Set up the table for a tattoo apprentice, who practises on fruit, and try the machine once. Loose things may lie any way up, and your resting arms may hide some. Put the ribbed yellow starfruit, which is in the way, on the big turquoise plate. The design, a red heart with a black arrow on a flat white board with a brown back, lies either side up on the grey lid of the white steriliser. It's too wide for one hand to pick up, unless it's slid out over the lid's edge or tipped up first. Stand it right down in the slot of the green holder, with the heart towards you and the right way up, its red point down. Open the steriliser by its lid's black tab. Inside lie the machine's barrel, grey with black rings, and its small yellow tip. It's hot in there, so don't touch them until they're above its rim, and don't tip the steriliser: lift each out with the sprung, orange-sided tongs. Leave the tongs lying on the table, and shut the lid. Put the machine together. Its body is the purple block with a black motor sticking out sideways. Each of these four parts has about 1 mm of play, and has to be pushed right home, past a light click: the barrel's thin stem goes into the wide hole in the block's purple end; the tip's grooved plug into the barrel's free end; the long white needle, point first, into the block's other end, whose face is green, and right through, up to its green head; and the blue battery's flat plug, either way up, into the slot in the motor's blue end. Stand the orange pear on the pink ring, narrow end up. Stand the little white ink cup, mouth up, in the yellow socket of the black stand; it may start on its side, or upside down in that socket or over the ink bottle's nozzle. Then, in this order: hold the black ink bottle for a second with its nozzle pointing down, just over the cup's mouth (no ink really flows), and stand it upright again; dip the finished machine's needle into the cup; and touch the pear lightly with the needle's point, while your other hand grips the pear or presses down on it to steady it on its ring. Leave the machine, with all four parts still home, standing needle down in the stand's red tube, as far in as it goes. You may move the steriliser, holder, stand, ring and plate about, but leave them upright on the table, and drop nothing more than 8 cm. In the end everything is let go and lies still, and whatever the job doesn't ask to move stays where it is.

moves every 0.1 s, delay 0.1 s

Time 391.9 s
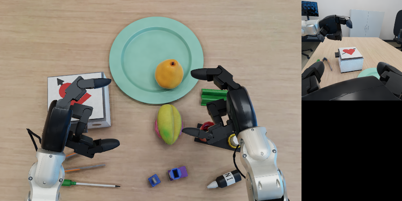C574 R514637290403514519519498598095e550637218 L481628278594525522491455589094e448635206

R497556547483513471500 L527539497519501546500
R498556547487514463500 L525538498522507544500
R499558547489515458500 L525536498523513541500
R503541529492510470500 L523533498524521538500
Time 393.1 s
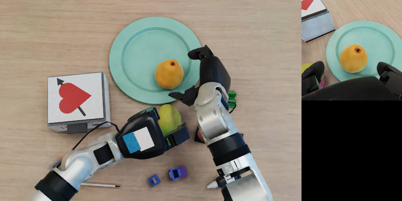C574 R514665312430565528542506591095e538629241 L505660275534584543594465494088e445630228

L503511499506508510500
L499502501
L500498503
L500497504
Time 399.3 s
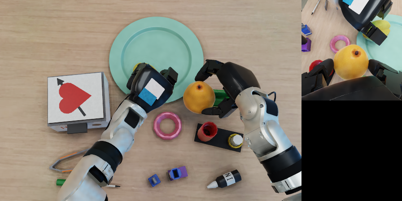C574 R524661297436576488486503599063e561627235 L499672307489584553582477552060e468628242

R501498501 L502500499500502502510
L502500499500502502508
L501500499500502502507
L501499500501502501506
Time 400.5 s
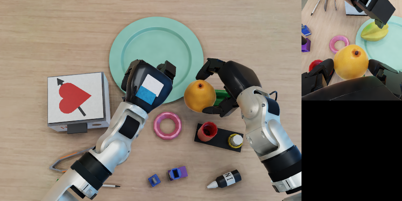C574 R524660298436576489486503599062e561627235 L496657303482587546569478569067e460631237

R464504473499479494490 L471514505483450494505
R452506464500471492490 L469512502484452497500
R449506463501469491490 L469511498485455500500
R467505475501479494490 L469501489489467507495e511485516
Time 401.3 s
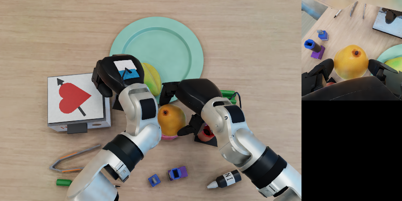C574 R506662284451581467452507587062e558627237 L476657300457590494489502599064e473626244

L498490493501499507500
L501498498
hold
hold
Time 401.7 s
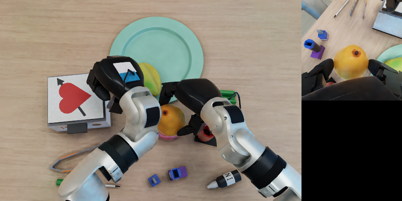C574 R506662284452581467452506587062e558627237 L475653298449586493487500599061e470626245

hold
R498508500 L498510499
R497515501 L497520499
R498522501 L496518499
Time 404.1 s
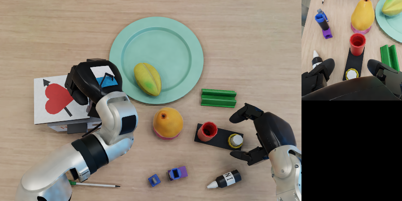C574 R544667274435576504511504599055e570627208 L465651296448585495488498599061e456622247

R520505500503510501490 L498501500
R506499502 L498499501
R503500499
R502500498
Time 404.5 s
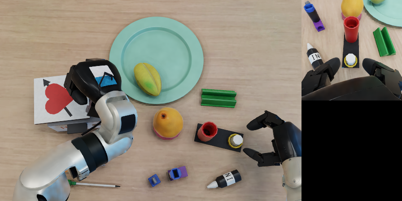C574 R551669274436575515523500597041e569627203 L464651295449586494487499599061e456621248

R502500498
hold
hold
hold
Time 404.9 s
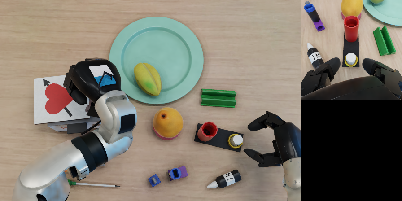C574 R552669274435575515524501597041e569627203 L464651296449586494486499599061e455620248

hold
R495509501 L495497490488498487500
R490518502 L490493479477496474500
R488523502 L490490472470495464500
R489522501 L497492470468496460500
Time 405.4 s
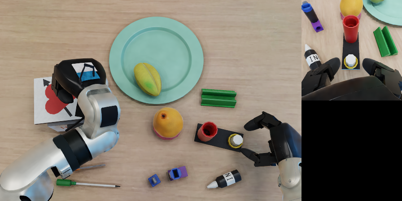C574 R550672274434574516525501597041e568629204 L459650292464590477482518597061e448617247

R492516500 L495491470468496459500
R494511500 L494490471469495459500
R496506500499499499466 L493489472469495459500
R497503500500499499466 L491488472469494459500
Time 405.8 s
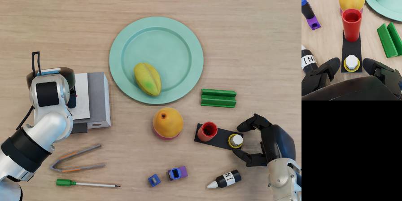C574 R548677274435574516525501597036e566630205 L455648281507579440493561579061e438613243

R498502500500499499477 L489488472469494459500
R498502500500499499489 L488488472470494460500
R498502500500499500489 L487488472470493460500
R498502500499499500489 L485489471470493461500e499495503
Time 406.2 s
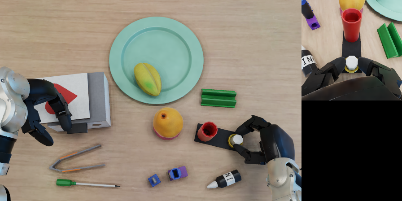C574 R547677274435574516525501597021e566631205 L451645271541539417520584550061e434611240

R498502499 L486494475475489466500e501497503
R499502499 L487498479480486472500
R499496499 L490501484485486481500
R499490498 L492501488489489486500
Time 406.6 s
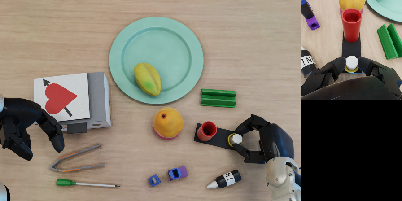C574 R547677275435574516524501597021e565631205 L446643264558497418545585529061e435611241

R499478499 L489509490491477491500
R501468501 L484518490491462495500
R501474503 L483525491491452499500
R501486502 L485524495493450500500
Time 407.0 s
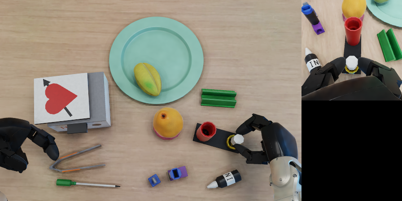C574 R546673274435575513523503597021e567630204 L443647259575480437548583530061e434612240

R501495501 L487522498494451500500
R502496501 L487521499494451500500
R502497501 L486519504493451501494
R502497502 L485517509493451501494
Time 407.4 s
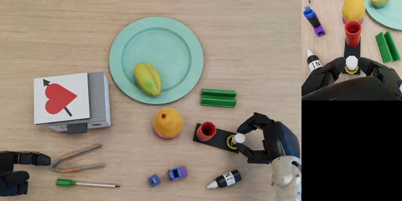C574 R547670274435575514524502597021e567629204 L437658256598479500519589543060e427613224

R501498501 L485509525490451500488
R500498501 L485504538487452499490
L489499541486459497486
L491499535487467496490
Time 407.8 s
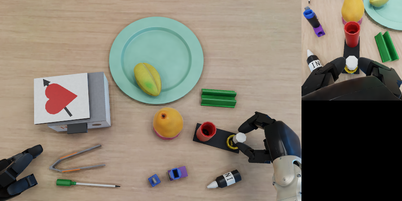C574 R547669274435575514524502597021e568629204 L432662263585485550494593537051e425614216

L491498528489474497488
L492497525491477497492
L493497514495485498495
L496497506498493498500
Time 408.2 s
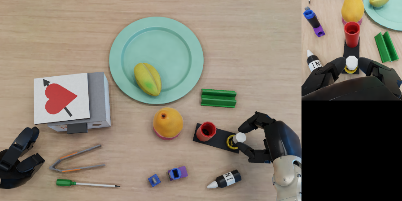C574 R547669274435575515524502597021e568629204 L430663275561494579485597518038e427616217

L497499500
L497500498
L497500497
L498500497
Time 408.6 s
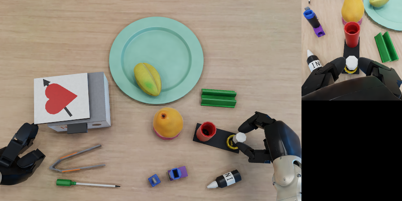C574 R547669274435575515524502597021e568629204 L430662276558495581485597517038e427617217

L498500498
hold
hold
hold
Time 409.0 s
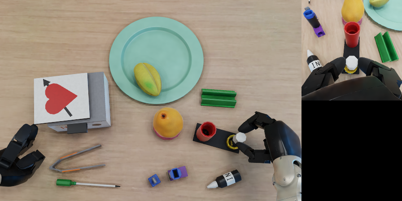C574 R547669274435575515524502597021e568628203 L430662276558495581486598516038e427617217

R525497491509492490490 L505500507
R550494483518485480490 L510500514
R552495488518484467490 L513500517
R539497499515488459490 L512501516
R521503512507495453490 L509502511e509512506
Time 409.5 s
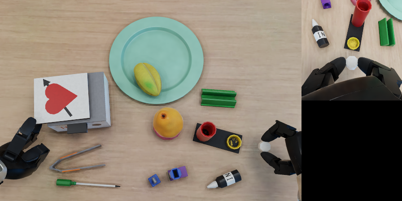C574 R560668269450585517510486599020e573622198 L432662279557495582486598516038e428618219

R511509517501501450490 L507502507e509512504
R496509535493507450490 L503501502
R486511544486511451490 L499499502
R487518539485511460490 L502499502500500500464
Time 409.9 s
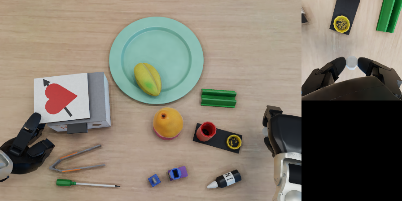C574 R563670281507599515496485599020e570626211 L434663282557495582486598516038e430621220

R493528524486509468490 L503500502500500500464
R502528508491506480490 L503500502500500500477e506508501
R505520502496502489490 L503500501501501499493e507508502
R506509499499500495519 L501500500500501501495
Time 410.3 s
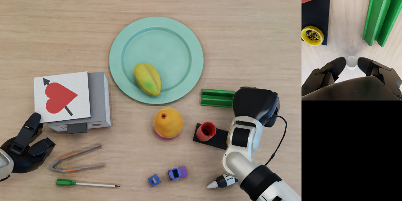C574 R560678290538592498503501600020e557631230 L435662283556494582486598516008e431622220

R501503501500499498519 L499501499499500501495
R499501500500500499514 L500501500500500500495
R499500501500500499510
R499500501500500499508
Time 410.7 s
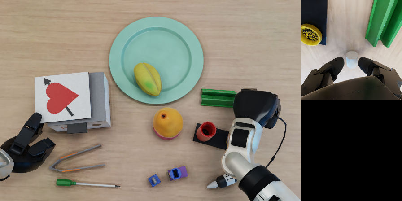C574 R561679289540591498503501600027e556632230 L435662283557494582486598516008e432623221

R499500501500500499507
R499499501501499500506
R499499501501499500506
R499486501501500506506
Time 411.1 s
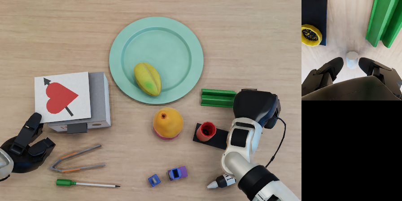C574 R561680289541591497504502600028e556632230 L435662283557494582486598517008e432623221

R502475499500501512506
R504479499502503527506 L500494500
R505490498502504540506 L500488500
R507497500503505548507 L500489500
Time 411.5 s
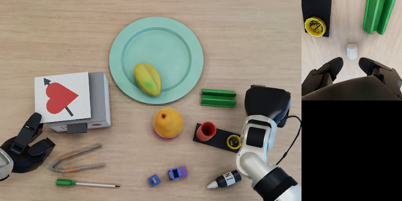C574 R562674289523597498506501600029e563629227 L435662282557496582485598515008e432623221

R509493504505506549506 L501490502e505506500
R510493504506506550507 L500494502e506506502
R512493503506507549506 L499495501
R509493503505505533506 L497495501
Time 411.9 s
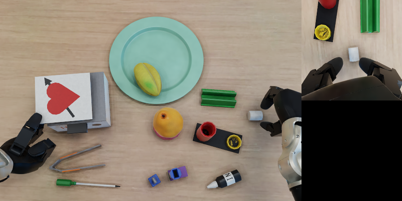C574 R564674288467594502513502599030e569628221 L435661282557495582487598515008e433625220

R506493503503503516506 L500496502
R503495501502501505506 L500497502
R502496501501501502506 L501497501
R502496501501501501505 L501498501
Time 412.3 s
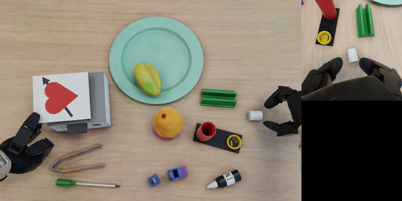C574 R565673289449586506516502599031e570627220 L435660282557495582486598516008e433624220

R503497501501501501505
R502498500501500501505
R501499500501500500505
R501500499500500500505
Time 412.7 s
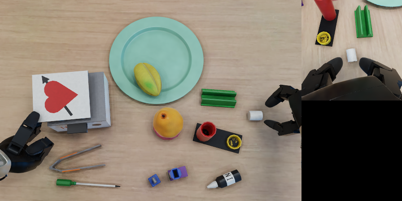C574 R565672289448585508516501599031e570627220 L435659283557494582486598516008e433624220

R501500500500500500505
R501500500500500500505
R500500500500500500505
R500500500500500500505
R500500500500500500505
R496509501500499500505 L497491503504507503496
R492518501500499500505 L494481507509514506496
R489523502500498500505 L492478507510518508496
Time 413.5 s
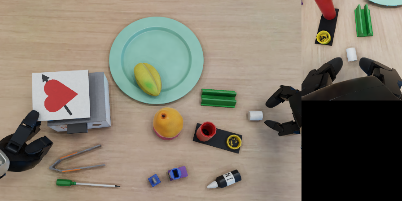C574 R565674289448585508517501599031e569627221 L435657284561492579486597521008e432623222

R489524501499498499505 L493481505509519508496
R492518500499498499505 L496477505507526515496
R494513499499498499505 L498472505505533522496
R496506499500498499473 L506477500497534530496
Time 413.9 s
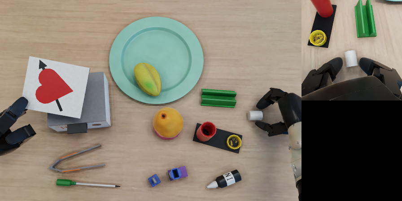C574 R563680290447585507516501599031e566629224 L433646289582491557482590540008e428612230

R496503500500499499473 L512487494489531535496
R496502500500499499482 L527490498492532535496
R496502500500499499488 L535489505498534534496
R497502500500499499488 L545492514508537527496
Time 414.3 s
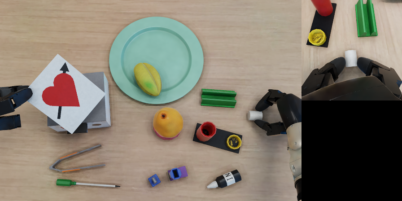C574 R562681290448585508516501599021e566629224 L440637290595526519467581548008e428602237

R497502500500499500488 L551493521515539521496
R497502499 L557493526520541515496
R498502499 L557492528522541514496
R498489499 L558493528523539513496
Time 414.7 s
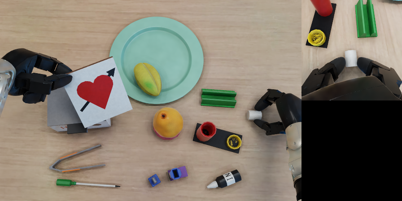C574 R562681290448585508515500599021e566629224 L460633297586547482482563576008e435600246

R498477498 L560495527523537512496
R500478500 L560501519524526508496
R503484504 L562507513524517505496
R502494503 L565512506523508500496
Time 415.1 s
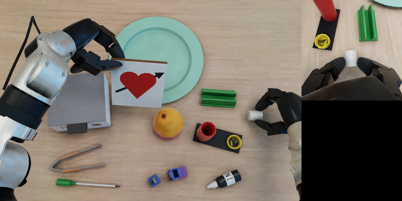C574 R561677289448585506514502599021e567628221 L484634304569562464512540591008e447602254

R503496502 L567512503523503497496
R503496502 L566514500523499495496
R503496502 L565513501523497494496
R502497501 L565513501523497494496
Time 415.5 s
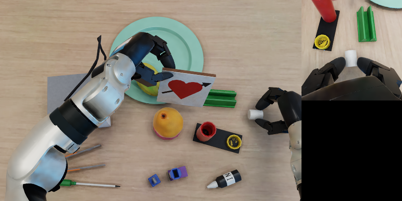C574 R561676289448585506514501599021e568628221 L509641302571566475518518597008e457612254

R501498501 L565514502523497494496
L539508504516498497496
L514503505510498500496
L500497505505499501496
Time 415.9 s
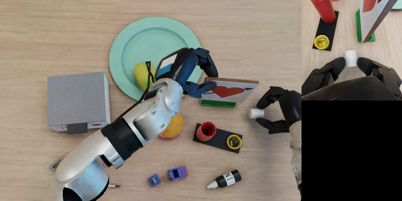C574 R561675290448585507515501599021e568628221 L528646300576564489516497599008e470618251

L503496502503501501496
L503496501503501501496
L503495501503501501496
L504495501
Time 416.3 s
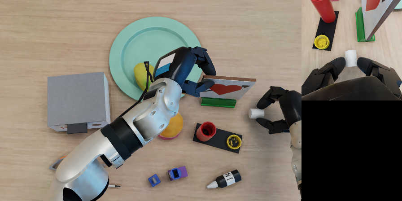C574 R561675290448585507515501599021e568628221 L528647301576565491515496599008e470619251

L503496501
L501498501
hold
hold
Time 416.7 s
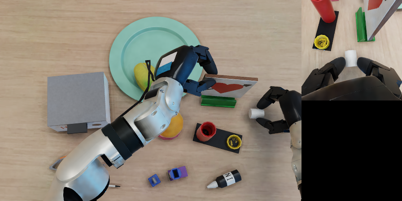C574 R561675289448585507515501599021e568628221 L528646301575565492516494599008e471618251

L501509500500500499496
L502519499500500498496
L501521500
L498518500
L497511500500499500530
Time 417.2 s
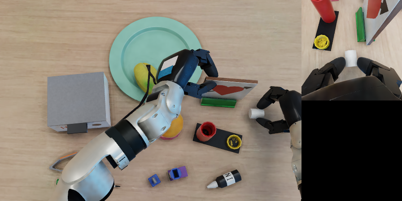C574 R561675289448585507515501599021e568628221 L529650301576564492516493598008e473619250

L498506499500499500530
L499504499499500500523
L499504498499500501515
L499504498499500501511
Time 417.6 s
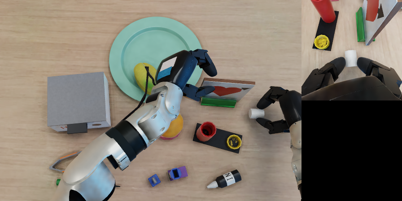C574 R561675289448585507515501599021e568628221 L529651301577564493516492598023e473620250

L499503498499500500508
L499503499499500500507
L499502499499500500506
L499501500499500500505
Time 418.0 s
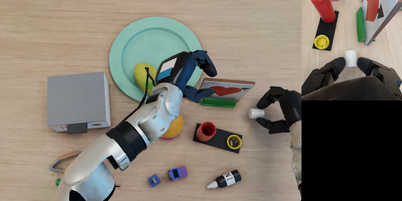C574 R561675289448585507515501599021e568628221 L529652301577564492516493598027e473620249

L500501499499500500505
R496494495503497483490 L488491501500501500505
R492488490506494467490 L476481502500501500505
R489484488510490456490 L472479498507515503505
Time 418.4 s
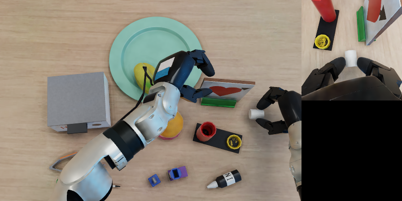C574 R561675288456590507513499599021e568628220 L526651302576565492516493598028e470620250

R488483489513488455490 L479482492513530506505
R489487488516482459490 L482488490519539509505
R489491488518476462490 L487489488520542510505
R489494488519471465490 L488498476519542511506
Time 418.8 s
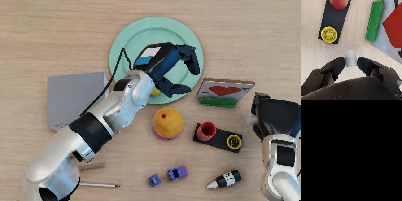C574 R558670285498599514495486599021e569628216 L518646301568571481542484589028e460617252

R486496488519469466490 L487505466518542513506
R486497487518468467490 L491512450515539514508
R485498487518468467490 L496517441514536515507
R487500486518466469490 L499519435511531514508
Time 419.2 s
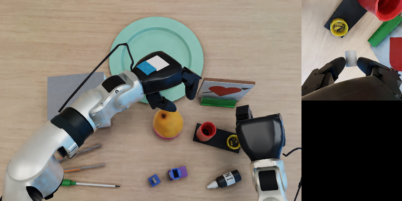C574 R554667281531585542449477583021e572626212 L513648287539587469585479548030e454614252

R487501485517464471490 L500521435509527514507
R488506485515460477490 L496524438499512513508
R487510484512457481490 L493527441492498513507e485521475
R488514483508456484490 L495517464493493508506e491517481
